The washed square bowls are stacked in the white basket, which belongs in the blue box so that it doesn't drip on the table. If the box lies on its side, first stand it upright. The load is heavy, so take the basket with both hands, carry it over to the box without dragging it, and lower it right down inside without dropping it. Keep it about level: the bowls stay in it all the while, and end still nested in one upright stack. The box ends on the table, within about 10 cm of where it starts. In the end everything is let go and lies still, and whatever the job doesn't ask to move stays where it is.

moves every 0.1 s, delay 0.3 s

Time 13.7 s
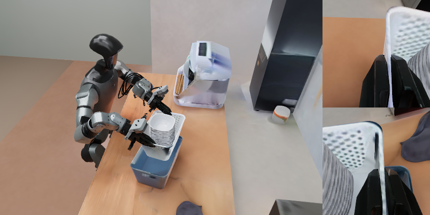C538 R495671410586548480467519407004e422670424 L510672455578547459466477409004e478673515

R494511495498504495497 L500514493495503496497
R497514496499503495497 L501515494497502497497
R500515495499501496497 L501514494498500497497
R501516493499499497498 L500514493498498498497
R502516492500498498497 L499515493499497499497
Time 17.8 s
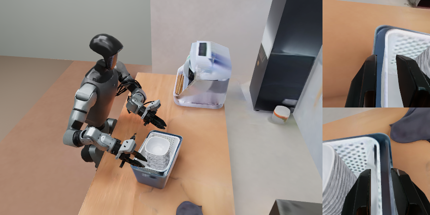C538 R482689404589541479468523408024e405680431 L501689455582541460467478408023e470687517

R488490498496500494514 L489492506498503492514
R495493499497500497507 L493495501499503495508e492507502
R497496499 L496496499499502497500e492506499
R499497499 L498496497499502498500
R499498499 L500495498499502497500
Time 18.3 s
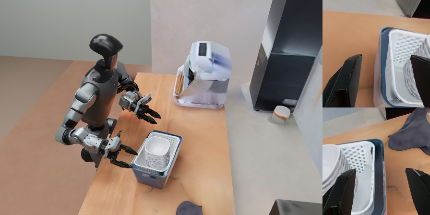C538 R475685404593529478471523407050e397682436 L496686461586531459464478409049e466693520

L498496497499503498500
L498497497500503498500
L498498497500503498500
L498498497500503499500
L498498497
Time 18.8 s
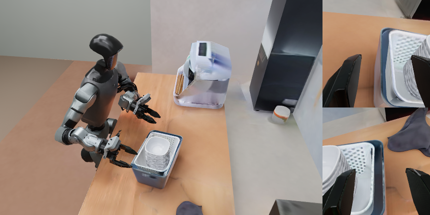C538 R475685404593529478471523407050e396682437 L496685461586531459465478409049e464694520

L498498497500503499500
L497498496499503499500
L497498496499503499500
L497498496499503499500
L497498496500503499500
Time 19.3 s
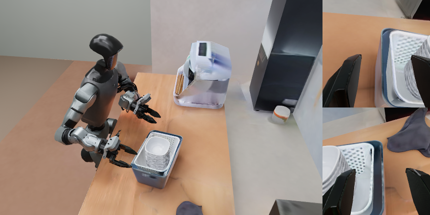C538 R475684404593529478471522407050e396682437 L496685461586531460465478409049e464694520

L497498496500503499500
L497498496500503499500
L497498496500503499500
L497498496499503499500
L498498497499503499500
L498498498
L499499498
hold
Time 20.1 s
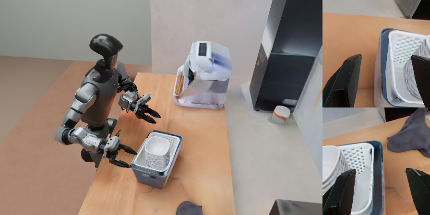C538 R475684404593529478471522407050e396682436 L496685461586530458464478409049e464694520

hold
hold
hold
hold
hold
hold
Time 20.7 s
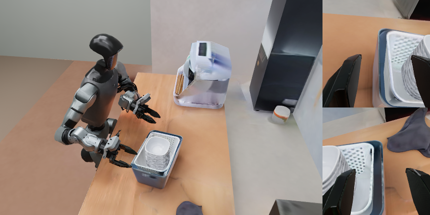C538 R475684404593529478471522407050e396682436 L495685461585530457463478410049e464694520

hold
hold
hold
hold
hold
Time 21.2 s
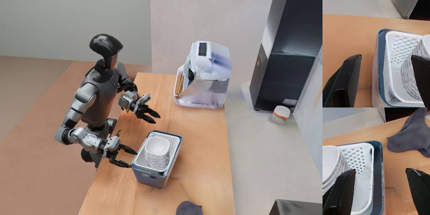C538 R475684404593529478471522407050e396682436 L495685460585530457462478410049e464694520

done
